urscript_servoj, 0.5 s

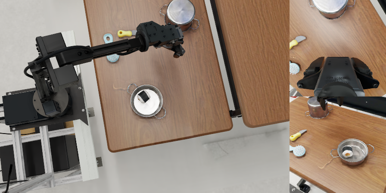R joints 11 14 5 5 64 -44, 354 83 123, 7 8 -99, 79 -61 0, 52. Camera 245 -146 895, 3 13 -99, 98 -19 0
servoj([0.1940, 0.2473, 0.0923, 0.0860, 1.1144, -0.7649])
rq_move(0)

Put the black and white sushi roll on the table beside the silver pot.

servoj([0.0708, 0.1216, 0.3629, 0.0704, 1.0425, -1.4892])
